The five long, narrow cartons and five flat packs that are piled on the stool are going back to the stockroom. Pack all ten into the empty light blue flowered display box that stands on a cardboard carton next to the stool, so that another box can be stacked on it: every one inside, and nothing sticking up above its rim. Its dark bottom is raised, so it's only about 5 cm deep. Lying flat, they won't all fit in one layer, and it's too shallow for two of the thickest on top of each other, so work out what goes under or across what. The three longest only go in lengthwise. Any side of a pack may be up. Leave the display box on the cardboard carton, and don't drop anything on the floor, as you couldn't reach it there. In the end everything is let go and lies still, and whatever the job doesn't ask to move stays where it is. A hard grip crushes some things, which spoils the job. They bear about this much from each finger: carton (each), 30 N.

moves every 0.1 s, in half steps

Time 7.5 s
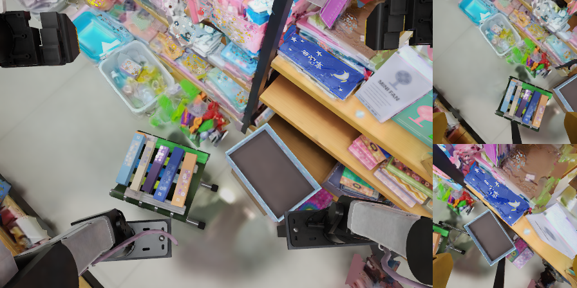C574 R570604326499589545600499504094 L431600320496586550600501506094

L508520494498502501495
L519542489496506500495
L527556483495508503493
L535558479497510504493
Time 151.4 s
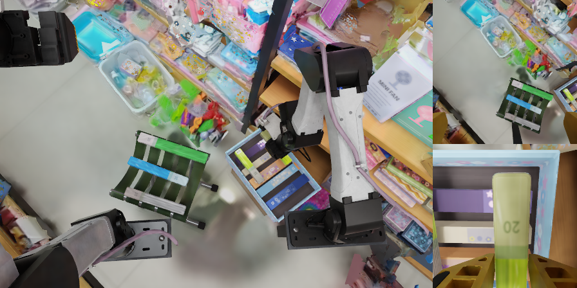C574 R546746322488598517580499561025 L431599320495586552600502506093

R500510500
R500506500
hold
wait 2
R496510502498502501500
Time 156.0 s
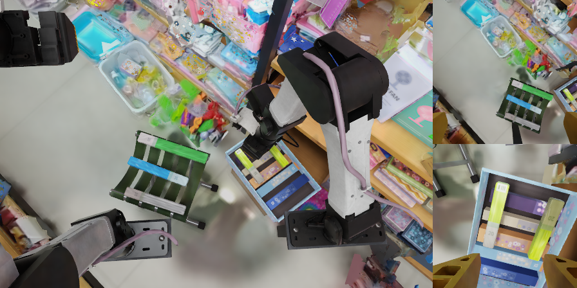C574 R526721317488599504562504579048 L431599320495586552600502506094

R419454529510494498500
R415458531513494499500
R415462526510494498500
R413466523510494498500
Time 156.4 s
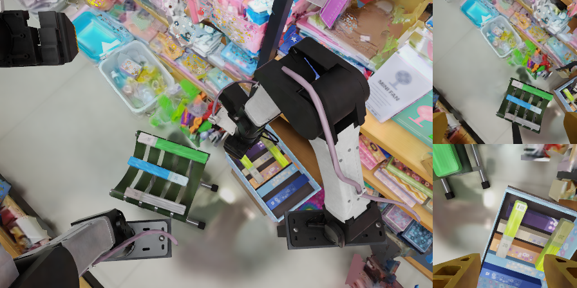C574 R512718317489599503555503584048 L431599320495586552600502506094

R412472524510494498500
R414480518507494497500
R417490512505492496500
R422498508504492494500
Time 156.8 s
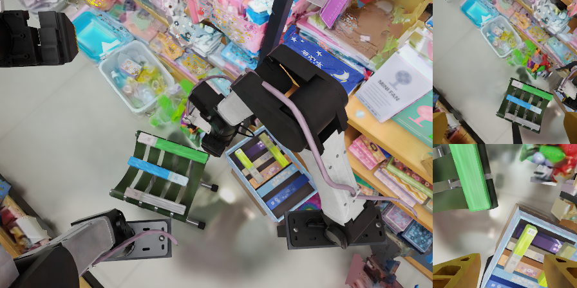C574 R497715317489599503548502588048 L431599320495586552600502506094

R422498508504492494500
R418498509504492494500
R417498510505492496500
R420502509505492496500
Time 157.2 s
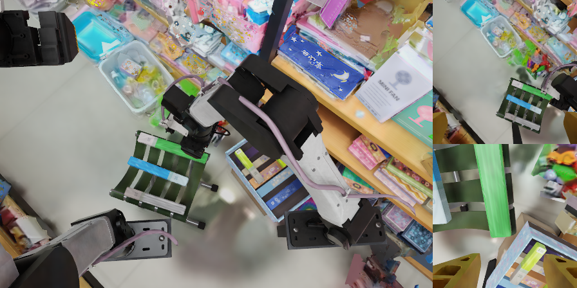C574 R483716316491600501541503591048 L431599320495586552600502506094

R425504509505492496500
R434508509505492496500
R441508510505494496500
R452512511505496496500
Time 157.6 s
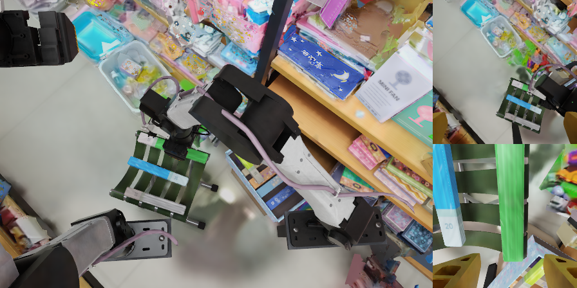C574 R472718315492600499535503594048 L431599320495586552600502506094

R459514510505496497500
R474518510505496497500
R485520509505496496500
R492512511505498496500
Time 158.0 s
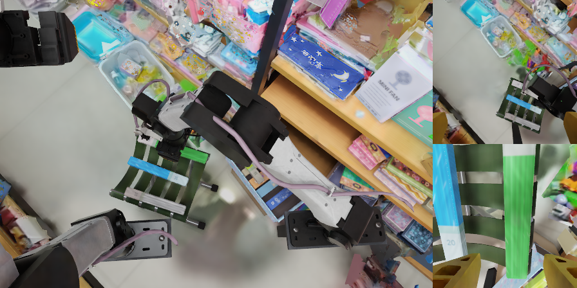C574 R468722315493600499533503594048 L431599320495586552600502506094

R494504511505500497500
R494496511505500497500
R494494511505500497500
R494494511505500497500
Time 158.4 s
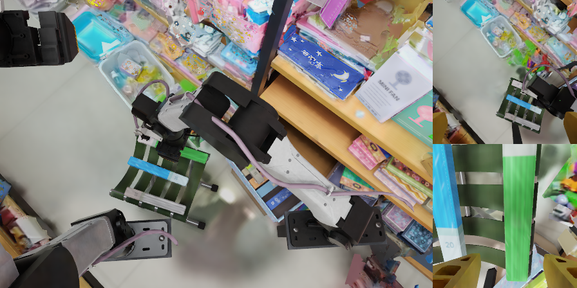C574 R468723315493600499533503594048 L431599320495586552600502506094

R496496511505500497500
R497496508
R501506506
R502512504501498497500
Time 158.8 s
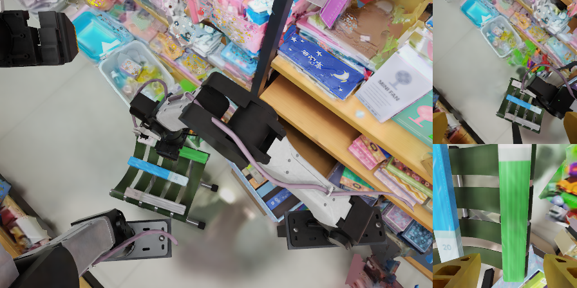C574 R467723316494600501533501595048 L431599320495586552600502506094

R503514501
R500514500
R500514500
R498514501
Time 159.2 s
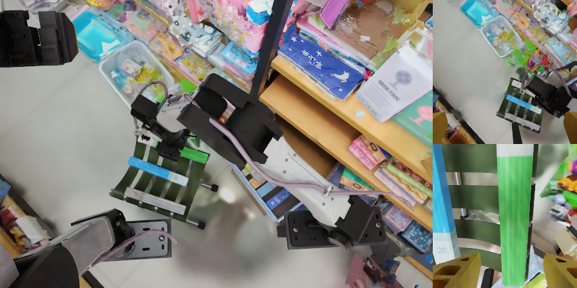C574 R468725316495600500533501595048 L431599320495586552600502506094

R500514500
R498508501
R495502504
R494500505
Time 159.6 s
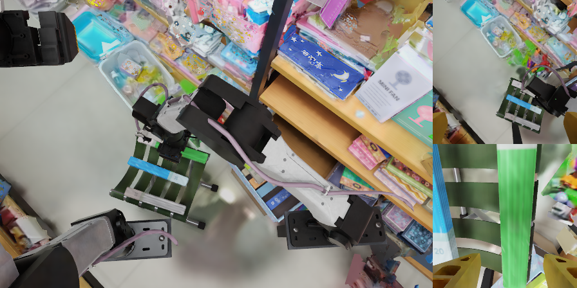C574 R468727316496600500532502595048 L431599320495586552600502506094

R494500505
R495500503
R496500502
R497500504
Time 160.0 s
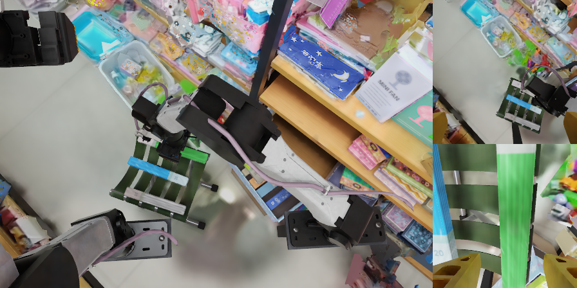C574 R468727316496600500532501595048 L431599320495586552600502506094

hold
hold
hold
R502514504
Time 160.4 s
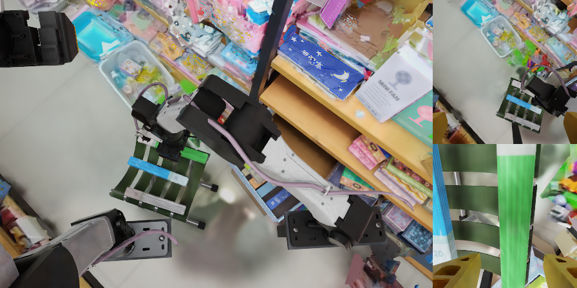C574 R468727316495600500532501595048 L431599320495586552600502506094

R503528507
R506536508
R507534510
R504520509
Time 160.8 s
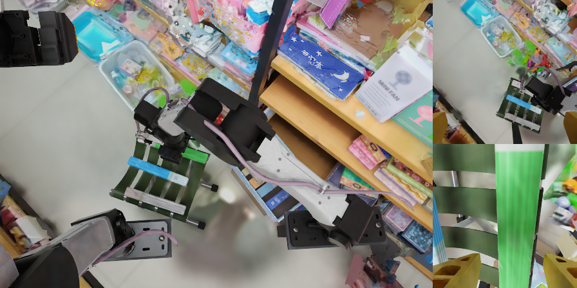C574 R468733316496600500531501595048 L431599320495586552600502506094

R501514511
R500512509
R502512508501502502500
R505514506
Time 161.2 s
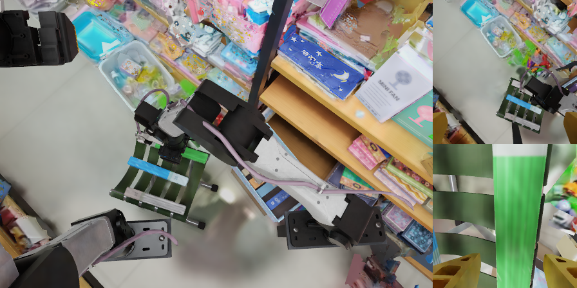C574 R467735316495600501530501595048 L431599320495586552600502506094

R505516506
R505512506
R505510506
R503508507
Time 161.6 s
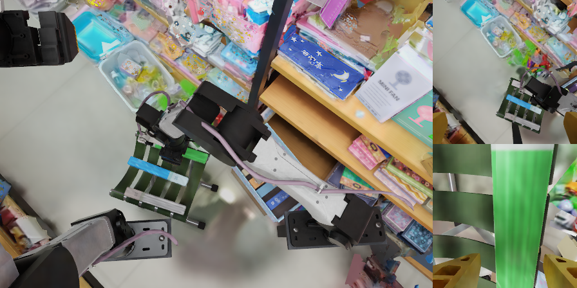C574 R468737316495600500530501595048 L431599320495586552600502506094

R502506508
R503504507
R503502507
R503500507
R503500507
R503500507
R504500505
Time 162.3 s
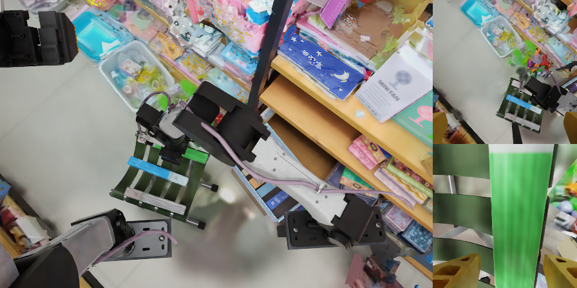C574 R468738317495600501530501595048 L431599320495586552600502506094

R503500505
hold
hold
hold
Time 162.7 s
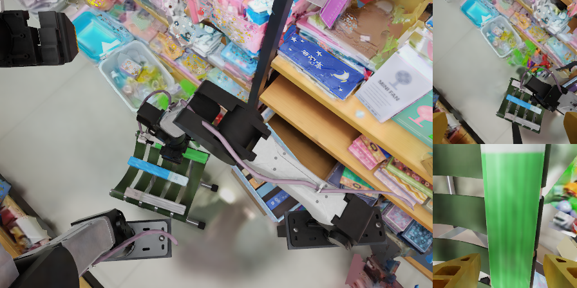C574 R468738317495600501531501595048 L431599320495586552600502506094

hold
R501500497500502500495
R501500497500502500495
R501500497500502500493
R502500499500500500493
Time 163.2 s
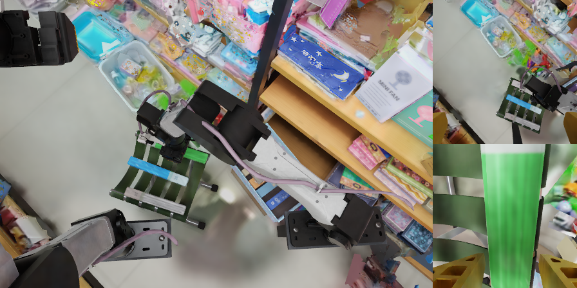C574 R468738317495600501531501595040 L431599320495586552600502506094

R501500497500500500493
R501500497500500500493
R503500496499500498493
R503500496499500498493
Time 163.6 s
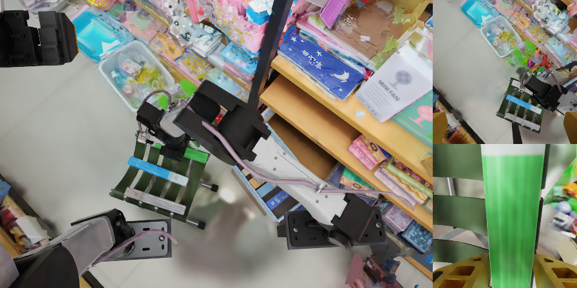C574 R468738317494600501531501595032 L431599320495586552600502506094

R503500496499500498493
R503500496499500498495
R504500498499500498495
R490468507504500503506
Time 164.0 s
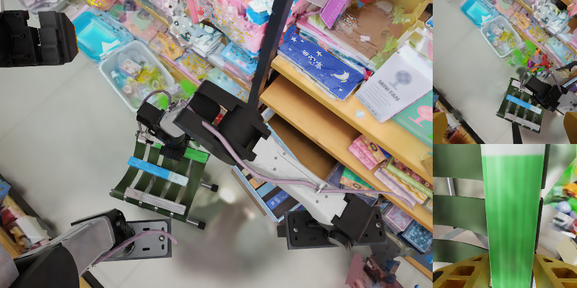C574 R468737317494600501531501595032 L431599320495586552600502506094

R476436515506500508500
R483418515506502508500
R490400511506502508500
R511400508507508510500
R536412501506512508500
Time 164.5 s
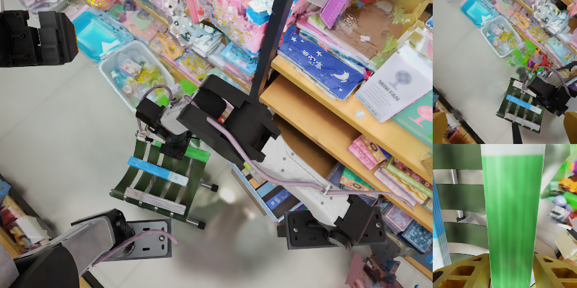C574 R470728316494600501532501595032 L431599320495586552600502506094

R559438494504518505500
R568454495504520505500
R544464499504514505500
R544466499504514505500
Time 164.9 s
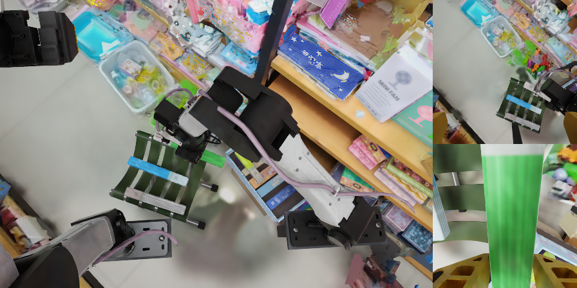C574 R482725313495600501540501592032 L431599320495586552600502506094

R547468498505514506500
R538466502504512505500
R545472501504514505500
R548476500505514506500
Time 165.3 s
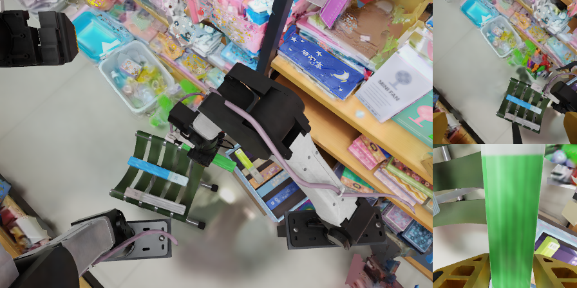C574 R491725310495600501546501589032 L431599320495586552600502506094

R539474499504512505500
R546478499504512505500
R549478497507514506500
R539476499504512505500
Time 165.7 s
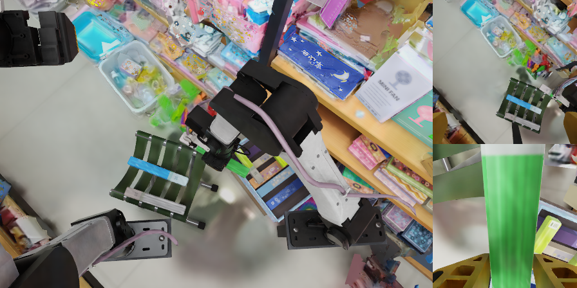C574 R501726307496600501552501586032 L431599320495586552600502506094

R547480498504512503500
R552482498507514506500
R541480498506512504500
R548482495504512503500
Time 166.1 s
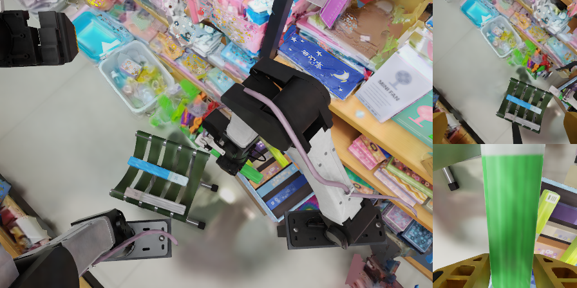C574 R511726304497600501557501582032 L431599320495586552600502506094

R551484496506512504500
R542482500504510505500
R548488495504510503500
R553492495506512504500
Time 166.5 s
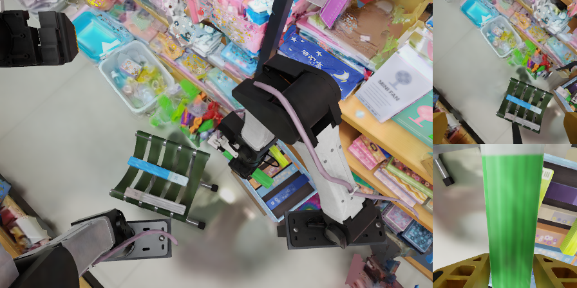C574 R520727302497600501563501577032 L431599320495586552600502506094

R540490497504508505500
R548494493504508503500
R551498496506508504500
R570510485503512501500
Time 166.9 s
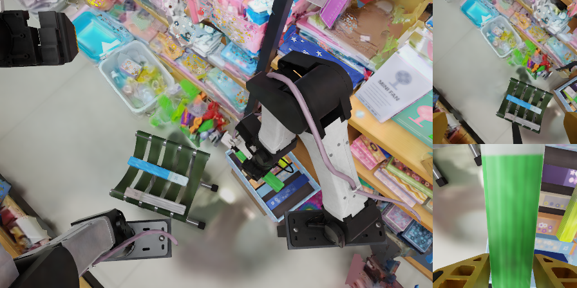C574 R529727301495600504570500572032 L431599320495586552600502506094

R578520477500512500500
R574536470497510499500
R569544468495508498500
R553546471495506498500
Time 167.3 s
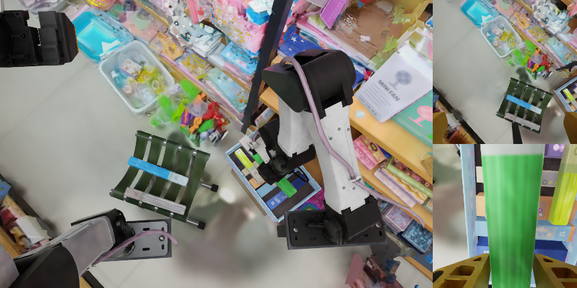C574 R540734299496600506577500564032 L431599320495586552600502506094

R540546477495504498500
R525542482497502499500
R515540493500502500500
R504524505
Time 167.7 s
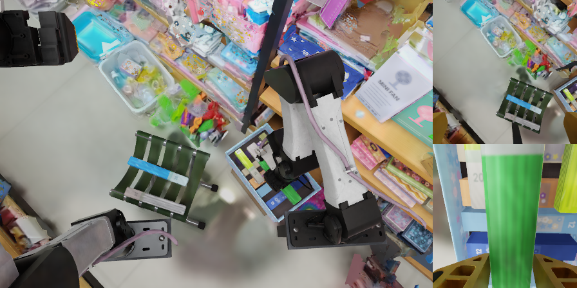C574 R545741295497600503579500561032 L431599320495586552600502506094

R501520506501502502500
R499520507
R499518507
R498508505
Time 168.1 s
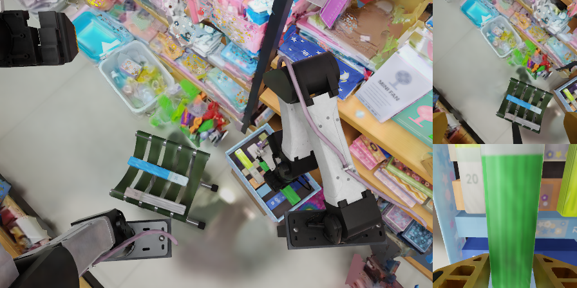C574 R545744295498600503580500560032 L431599320495586552600502506094

R498502505
R497500508
R497500508
R498498505
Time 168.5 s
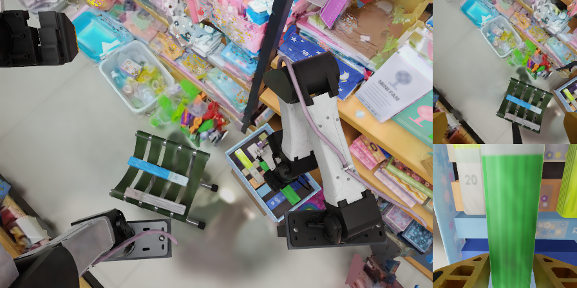C574 R545744296497600503580500560032 L431599320495586552600502506094

R497498504
R499506503501500502500
R498512501
R499514498
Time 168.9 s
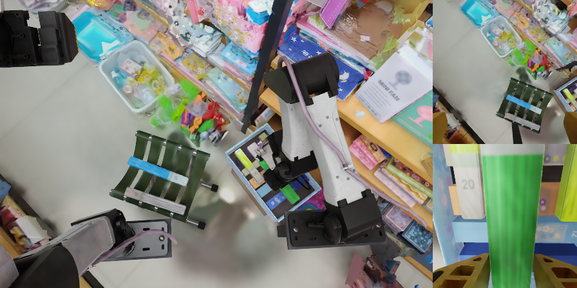C574 R545746296497600504580500560032 L431599320495586552600502506094

R499514498
R497516499
R497516499
R497514499
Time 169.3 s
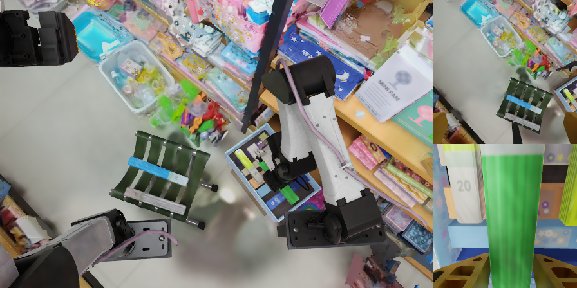C574 R545748296497600504580500560032 L431599320495586552600502506094

R497508499
R497504499
hold
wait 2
R495514498
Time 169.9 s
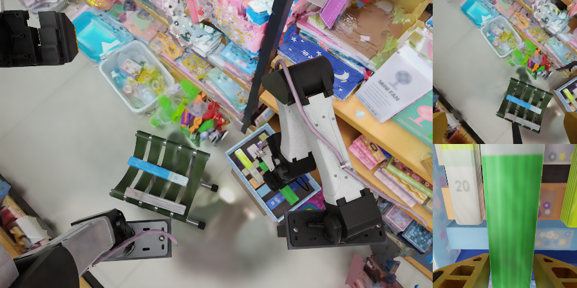C574 R545749296497600504580500560032 L431599320495586552600502506094

R491530495
R490536493
R489534492
R482520489
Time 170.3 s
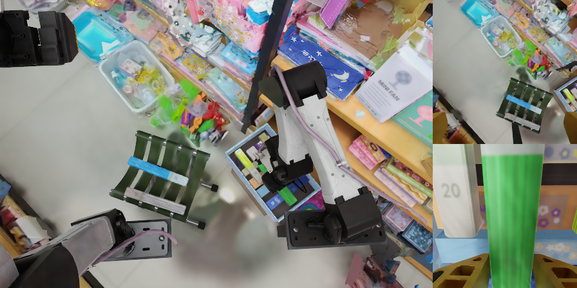C574 R545755296497600504580500560032 L431599320495586552600502506094

R476508487
R481500487
R483500488
R484500485
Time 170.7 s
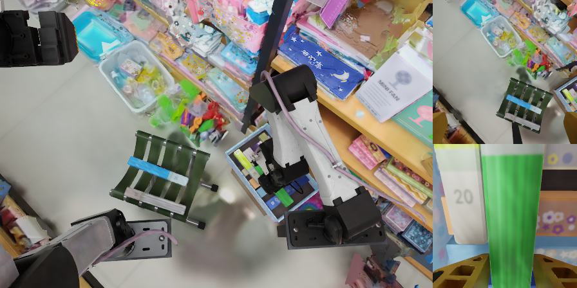C574 R542755295496600505580500560032 L431599320495586552600502506094

R487500486
R487500486
R487500486
R487502486
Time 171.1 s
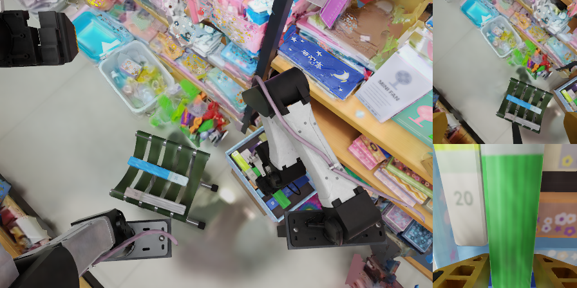C574 R540755294496600505580500560032 L431599320495586552600502506094

R490504487
R495502489
R497502493
R496500497
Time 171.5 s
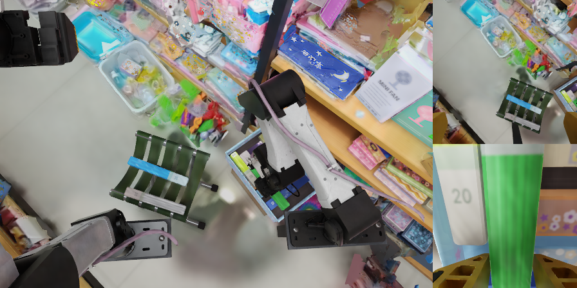C574 R539756293496600504580501560032 L431599320495586552600502506094

R498500496
R496500497
R496500497
hold
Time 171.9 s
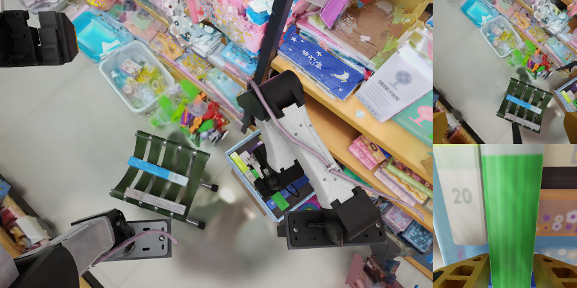C574 R539756292496600504580501560032 L431599320495586552600502506094

hold
hold
hold
R502500499500500500514
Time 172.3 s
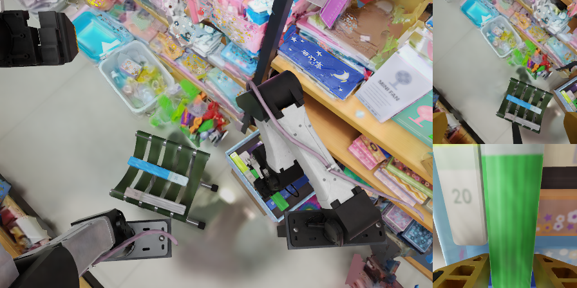C574 R539756292496600504580501560035 L431599320495586552600502506094

R502500499500500500513
R502500499500500500507
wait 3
R490480516504500503500
R479462532509500505500
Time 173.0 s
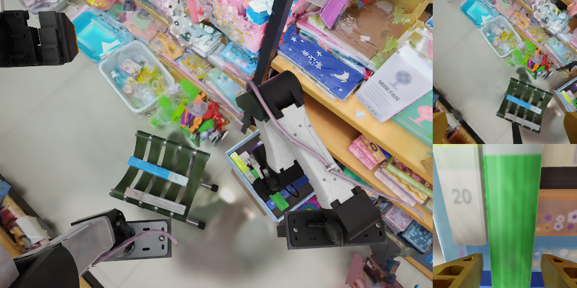C574 R539755292496600504580501560044 L431599320495586552600502506094

R480440533509498505500
R482422528507496506500
R483400510503490501500
R479382497499484498500
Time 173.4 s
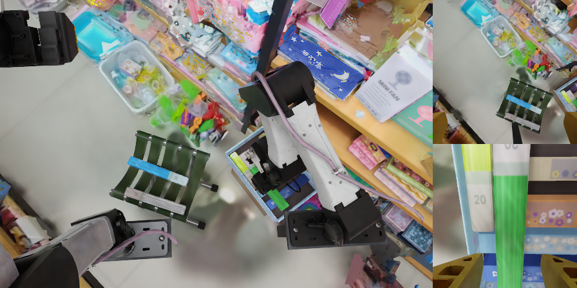C574 R537743294496600505579501561044 L431599320495586552600502506094

R452374492501476497500
R429374495503474501500
R419398496504480500500
R419418496504486500500
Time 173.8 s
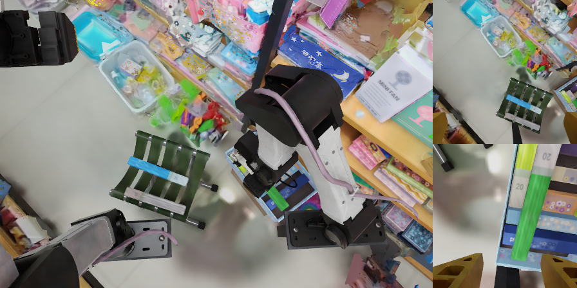C574 R528725289499600499568501573044 L431599320495586552600502506094

R419442496504492500500
R410452505506494504500
R404458507506494504500
R403462505506494504500
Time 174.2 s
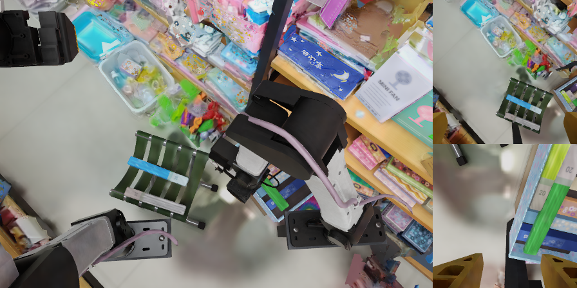C574 R517719286503600497562501579044 L431599320495586552600502506094

R401466504506492504500
R398470503504492505500
R397474502504492505500
R400480498504492503500
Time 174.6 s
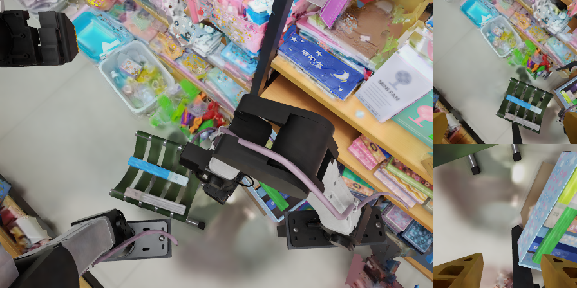C574 R501716285503600498556500583044 L431599320495586552600502506094

R408488492503490501500
R413494490500490500500
R413496490499490498500
R409496489499490498500
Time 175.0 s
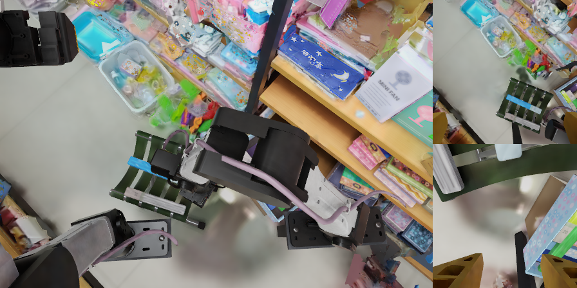C574 R487715283505600497550500587044 L431599320495586552600502506094

R406498488500488500500
R406498487498488501500
R407500486498488501500
R407500486498488501500
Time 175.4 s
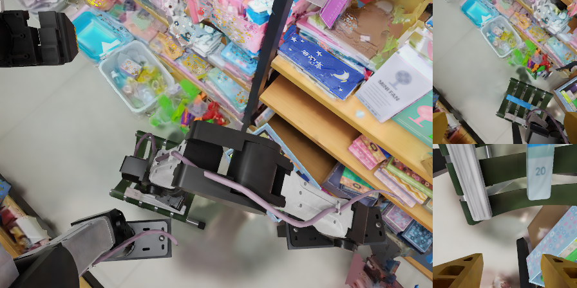C574 R473716281507600497543500590044 L431599320495586552600502506094

R412502486498486501500
R414504485498486501500
R423508485498486501500
R430510486498486501500
